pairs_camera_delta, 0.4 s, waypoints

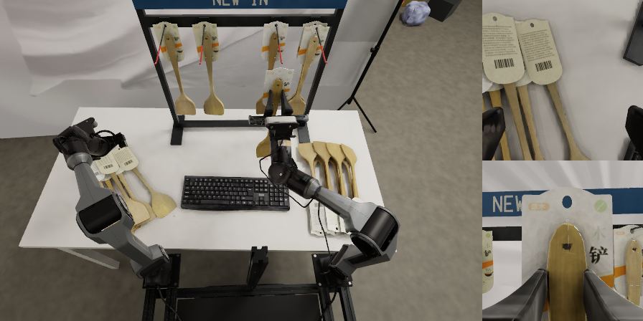R 102 -185 741, -4 -99 15, 100 -3 5, 27. L -461 -38 930, -1 9 100, 91 -42 4, 99. Camera 1016, 0 -51 -86

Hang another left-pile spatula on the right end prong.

R: position x=+7 y=-12 z=+5 rotation rx=+0.8 ry=+3.3 rz=+2.2 grip=-27 | L: position x=-51 y=+1 z=+16 rotation rx=-3.7 ry=-8.6 rz=-2.2 grip=+1
